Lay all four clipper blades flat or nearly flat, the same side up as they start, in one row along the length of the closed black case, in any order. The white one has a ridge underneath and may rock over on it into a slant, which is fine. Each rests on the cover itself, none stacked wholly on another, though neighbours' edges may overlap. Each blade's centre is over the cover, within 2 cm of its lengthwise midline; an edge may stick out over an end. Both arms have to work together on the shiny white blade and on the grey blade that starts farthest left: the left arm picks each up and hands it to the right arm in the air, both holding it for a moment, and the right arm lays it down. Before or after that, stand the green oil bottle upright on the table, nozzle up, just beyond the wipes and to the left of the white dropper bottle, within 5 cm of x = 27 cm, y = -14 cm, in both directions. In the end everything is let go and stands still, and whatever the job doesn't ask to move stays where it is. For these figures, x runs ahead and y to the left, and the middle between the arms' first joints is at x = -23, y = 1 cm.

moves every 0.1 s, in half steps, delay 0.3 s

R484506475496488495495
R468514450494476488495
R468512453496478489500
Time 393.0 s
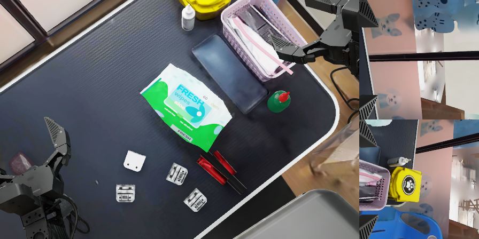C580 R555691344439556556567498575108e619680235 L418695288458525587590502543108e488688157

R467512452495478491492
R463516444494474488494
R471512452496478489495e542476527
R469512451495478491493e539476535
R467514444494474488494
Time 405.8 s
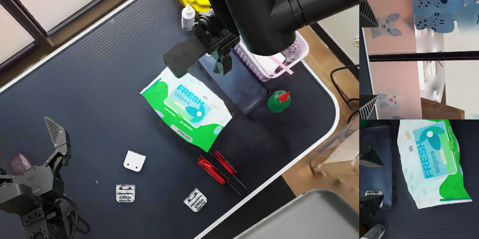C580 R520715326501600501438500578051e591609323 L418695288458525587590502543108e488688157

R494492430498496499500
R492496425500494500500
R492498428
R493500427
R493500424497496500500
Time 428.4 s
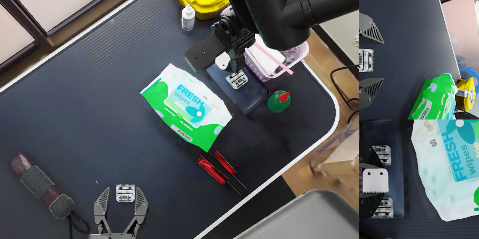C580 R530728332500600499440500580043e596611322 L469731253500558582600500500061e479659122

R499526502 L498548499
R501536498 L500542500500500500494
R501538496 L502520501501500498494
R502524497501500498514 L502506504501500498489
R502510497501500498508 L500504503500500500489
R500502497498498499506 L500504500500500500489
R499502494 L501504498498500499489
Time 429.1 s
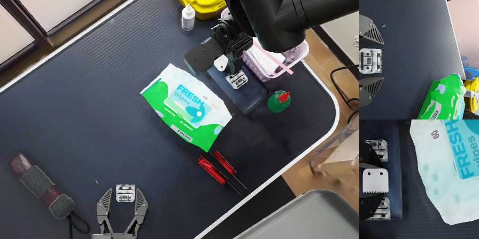C580 R530733333499600500440500580043e595613323 L469738253500557582600500500057e479662124

L500506497498498499489
L500506497498498499489
L500506497498500499494
L500506497497500500494
R495460494500502500500 L500482497499500502494
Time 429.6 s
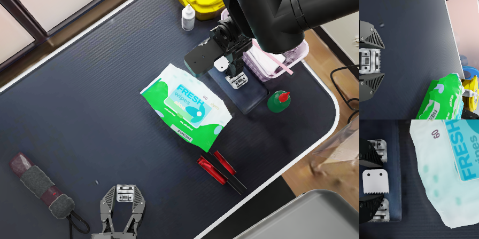C580 R530734333500600500440500580050e594614323 L469737253500557582600500500045e479662124

R487418487500504500500 L500456500500500500504
R463416479502510504500 L502450514
R450438469502514504500e482500501 L505458526
R454460465499512502500e475512503 L506468528502498501500
R452468458499510502500 L510472536
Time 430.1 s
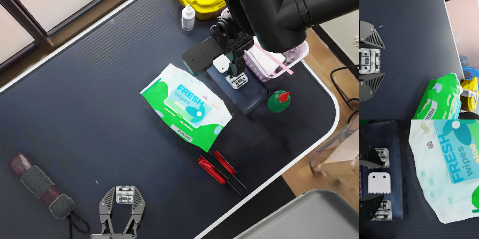C580 R529726330501600500442501582050e594610323 L469733253500558582600500500045e479661123

R450466457500512500500 L513480543
R451468459500510503500 L511484541
R449472461500512503506 L510486543
R450474457499516502506 L510488543503498500500
R449476458499514502505 L508488542
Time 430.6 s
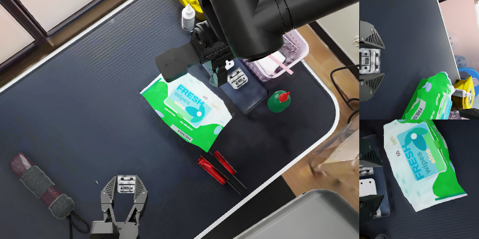C580 R519716322501600500452501588050e587611323 L470729259499559581600500501045e479663125

R447486457499516502505 L511488541
R444492452499522502500e431508488 L511490544
R450496454497520500500e439488488 L511490541
R450496467500518500500 L509490540503498500500
R446500461500518500500 L510492543
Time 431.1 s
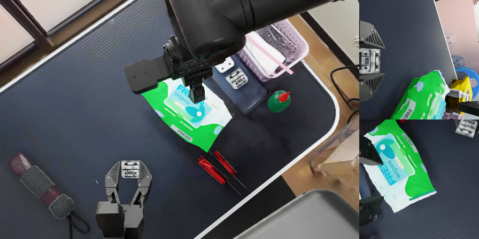C580 R508710312500600501464499593057e574617322 L473728268499558581600500502045e479671131

R451502462500514500500 L512490540
R452502463502512501500e446476479 L509490540
R451502462502512501500e446476476 L509492540503498500500
R456502469503510500500 L508492539
R473502482501506498500 L509492525
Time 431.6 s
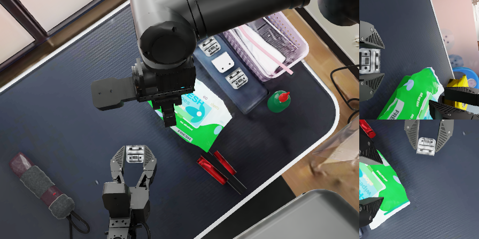C580 R494711298500600499481501598059e558615318 L475728277498558581600500503045e479678140

R478502486501506498500 L504492521
R477500485502508501500 L504492521
R476500482502506501500 L504492521
R480500487500506500500 L504492518
R482500491 L503494515
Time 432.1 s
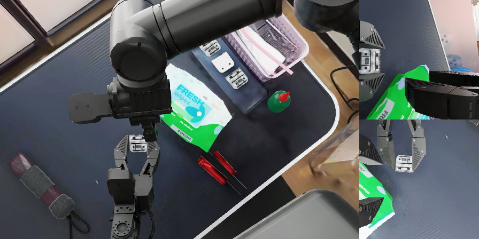C580 R485712291500600500489500599059e548612314 L477728284497558581600499504045e480682146

R486500495502504501500 L502492514
R489500491e495516496 L503492512502498501500
R489500491500504500500e495518496 L503492512
R488500486 L506492512
R489500489499504502500 L501492511
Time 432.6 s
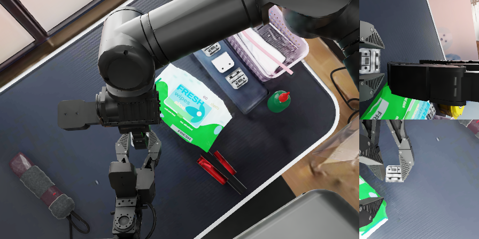C580 R481712288500600501493499600059e544613311 L477728287497558581600500504045e480684149

R492500494 L501492508
L501494506
L501494506
L501492506
L499494504
